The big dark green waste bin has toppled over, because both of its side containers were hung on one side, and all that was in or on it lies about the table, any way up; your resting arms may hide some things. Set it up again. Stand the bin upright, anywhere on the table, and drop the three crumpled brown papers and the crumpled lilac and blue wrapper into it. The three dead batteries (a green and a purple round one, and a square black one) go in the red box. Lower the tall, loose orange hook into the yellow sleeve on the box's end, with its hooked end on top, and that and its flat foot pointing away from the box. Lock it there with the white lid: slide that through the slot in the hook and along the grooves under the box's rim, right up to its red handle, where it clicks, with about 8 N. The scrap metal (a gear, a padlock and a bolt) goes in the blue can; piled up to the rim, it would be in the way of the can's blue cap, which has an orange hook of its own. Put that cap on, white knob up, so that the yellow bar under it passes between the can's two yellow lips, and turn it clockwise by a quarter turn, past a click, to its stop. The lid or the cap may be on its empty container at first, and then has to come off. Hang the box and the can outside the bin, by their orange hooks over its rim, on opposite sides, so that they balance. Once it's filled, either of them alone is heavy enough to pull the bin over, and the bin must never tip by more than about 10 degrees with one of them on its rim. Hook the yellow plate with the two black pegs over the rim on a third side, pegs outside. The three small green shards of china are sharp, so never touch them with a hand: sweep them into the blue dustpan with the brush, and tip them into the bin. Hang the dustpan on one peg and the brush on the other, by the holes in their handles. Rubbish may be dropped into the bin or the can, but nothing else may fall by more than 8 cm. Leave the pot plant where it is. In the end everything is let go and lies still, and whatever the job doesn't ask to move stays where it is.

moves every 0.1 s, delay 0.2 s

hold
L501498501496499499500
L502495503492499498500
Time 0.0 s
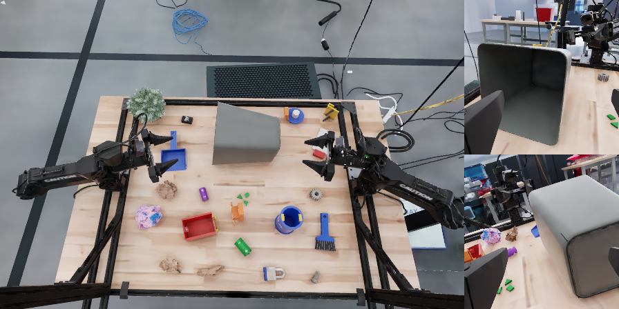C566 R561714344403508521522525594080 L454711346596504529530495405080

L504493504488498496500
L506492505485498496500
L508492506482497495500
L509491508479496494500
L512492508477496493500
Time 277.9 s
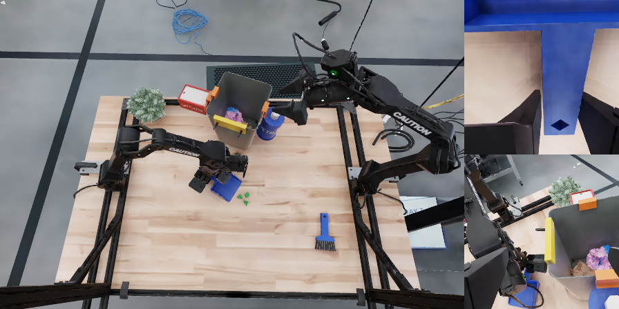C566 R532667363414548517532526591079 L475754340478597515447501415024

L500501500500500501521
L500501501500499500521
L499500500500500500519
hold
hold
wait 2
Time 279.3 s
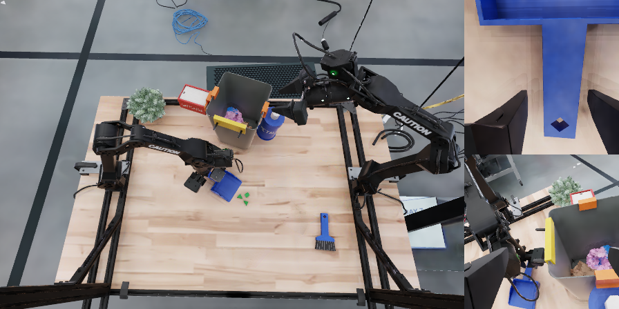C566 R532667362414548517532526591079 L476754340506599512448514416043

L502498499497504481500
L502498499495505482500
L502498499494505482500
L502499498492505483500
L502499498490506483500
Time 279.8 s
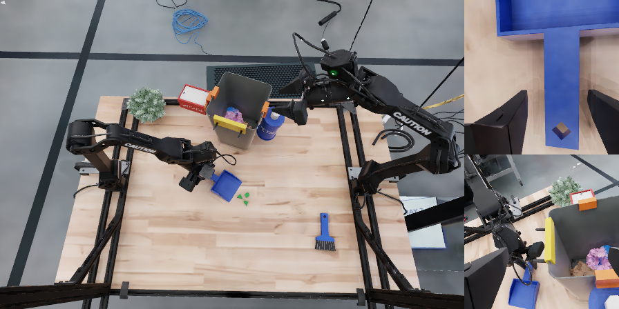C566 R532667362414548517532526591079 L478753340539592503449524417043

L502499498488506485500
L502500498487505486500
L501501497485504487500
L500502498484504488500
L501501498484504489500
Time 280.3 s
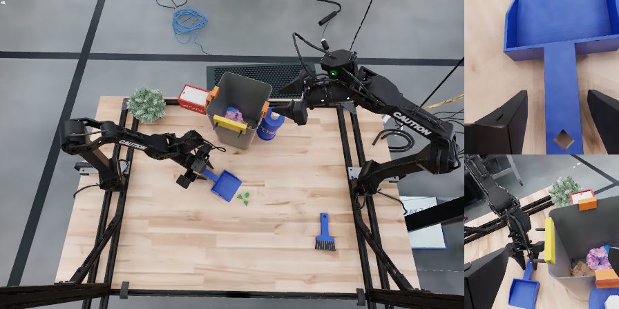C566 R532667362414548517532526591079 L479753339561577482449521416043

L501502498484503491500
L500502497483503492500
L500502498482502491500
L500501499489501494500
L499501499496500498500
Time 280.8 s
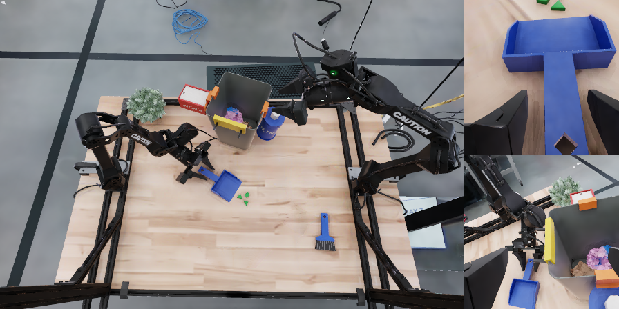C566 R532667362414548517532526591079 L480754338572556459448505415043

hold
hold
hold
hold
L500499499500501501500
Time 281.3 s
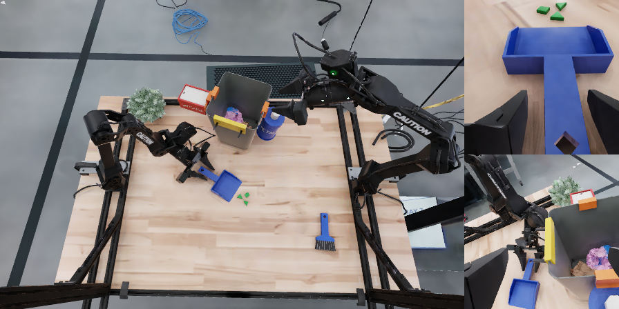C566 R532667362414548517532526591079 L480754338574550456448501414043

L500498498
L503499498
L504501498
L504501498
L504501499
L504501499
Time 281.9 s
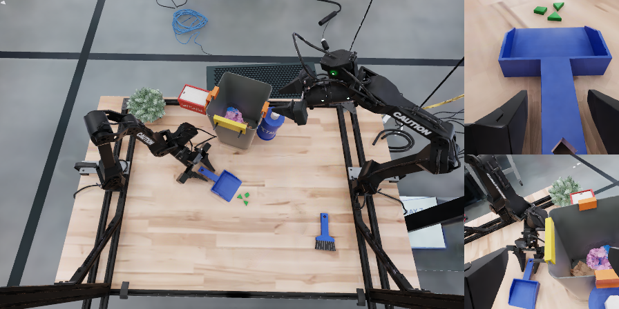C566 R532667362414548517532526591079 L481754336573551455447500415043

L503501499
L502500499500501499460
L501500499500501500460
L501500500500500500469
L501499501500500499477
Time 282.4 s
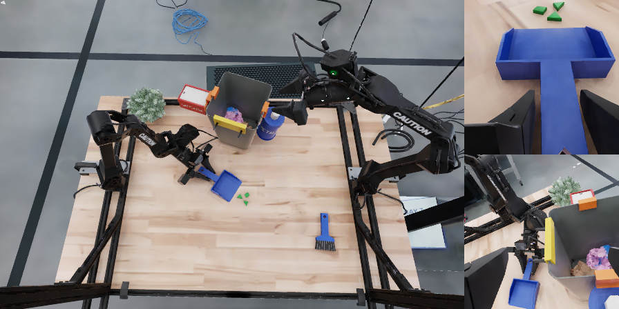C566 R532667362414548517532526591079 L482755336573551454447500415028

L500500501500500499477
L500500500500500500477
L500499499501500502490
L501498500502500503490
hold
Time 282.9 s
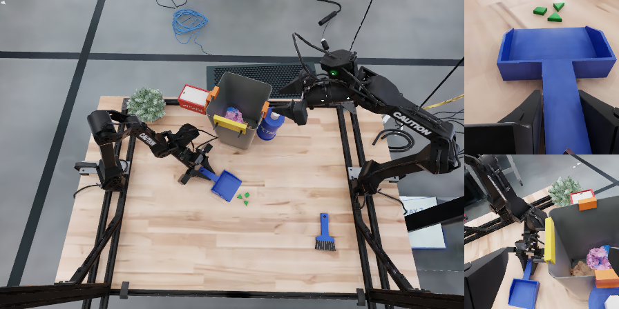C566 R532667362414548517532526591079 L482755336573551454447500415024

hold
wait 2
R499500499
R499504495497500499500
R498509490494500498500
R497514484490500497500
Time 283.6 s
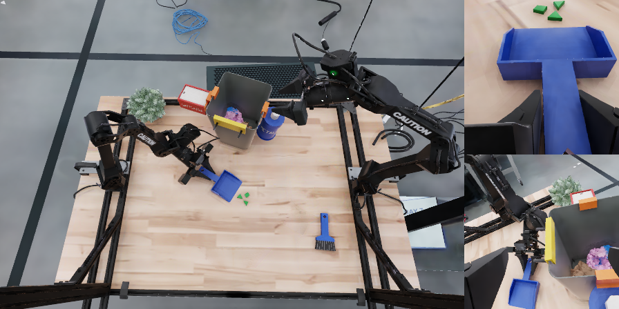C566 R532667362414548516532526591079 L482754336572553455447500415024

R497519479487500497500
R498522475485500496500
R499525471483501495500
R500528466481502493500
R502531463479502491500
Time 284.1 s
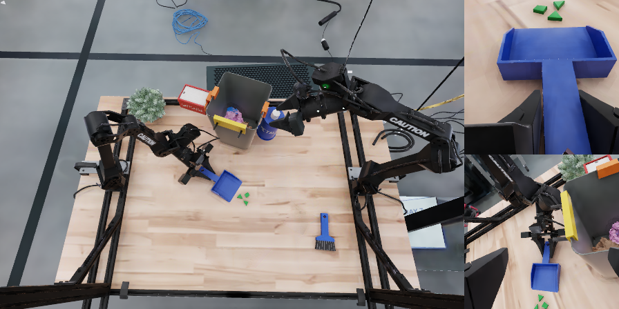C566 R531675352417555507535542584079 L482754336572553455447500415024

R506533461479503490500
R509536459479504488500
R512537457479505486500
R515537457479506485500
R519538458480507483500
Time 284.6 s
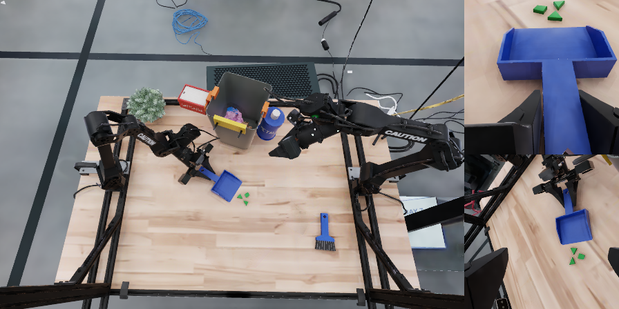C566 R533692333427568489548561563079 L482754336572553455447500415024

R523538458481507482500
R527538460483508481500
R530538463485509481500
R533537466487510480500
R535534469489510480500
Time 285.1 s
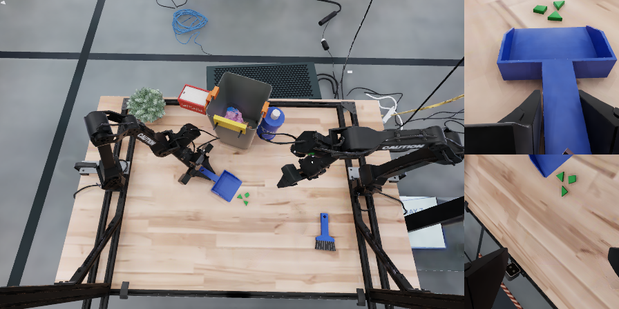C566 R545710312448581474573559535079 L482754336572553455447500415024

R536533473492510480500
R537532478494511481500
R537529481496511481500
R536527485497510482500
R534524489498509484500
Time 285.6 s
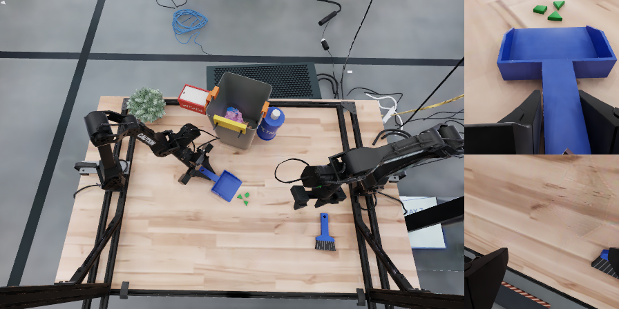C566 R563727298471590468593534512079 L482754336572553455447500415024

R532522491500509486500
R529519494501509488500
R526517496501507489500
R522514498501506491500
R517510499502504493500
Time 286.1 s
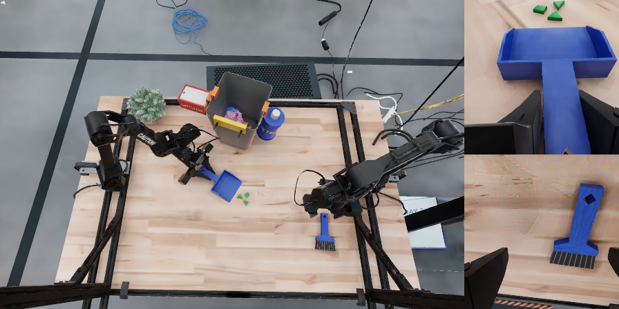C566 R579738293490595471599510496079 L482754336572553455447500415024

R512507500502504495500
R507504500501503497500
R504502500
hold
hold
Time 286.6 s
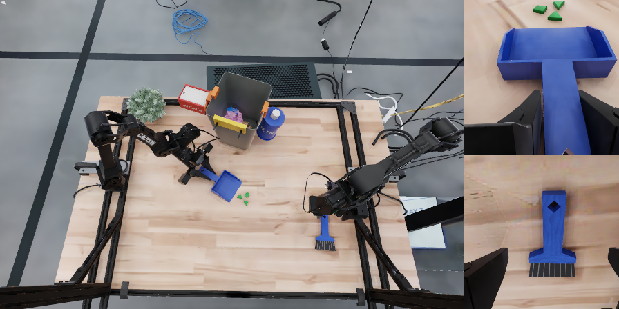C566 R585742293497596474599500489079 L482754336572553455447500415024

hold
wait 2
R499506498500499500471
R497511497500499501471
R498515497500499500481
R498513497
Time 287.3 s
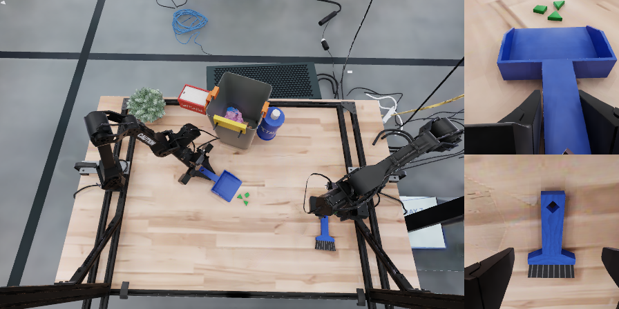C566 R585743292497596474599501490061 L482754336572553455447500415024

R499514497
R499514496
R500515496
R500510497
R500510498
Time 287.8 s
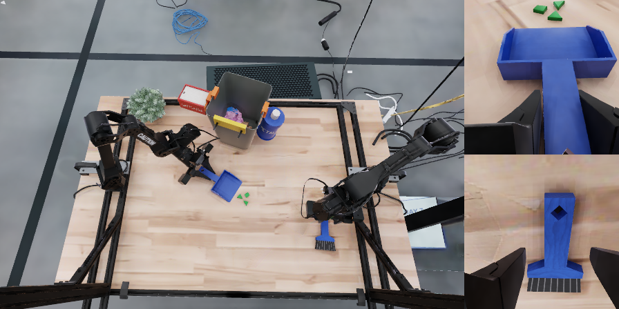C566 R584750291497596473600501491051 L482754336572553455447500415024

R500511497
R500511498
R499508498
R500506499
R500504499
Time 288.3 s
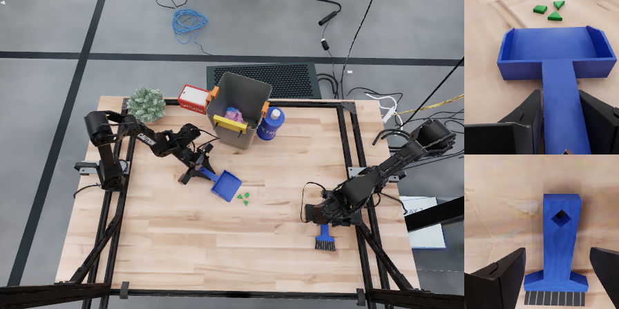C566 R584755289497596473600501491051 L482754336572553455447500415024

R500502499500500500460
R501501501500500500460
R501501501500500500463
R500501500500500500478
R500500500500500500478
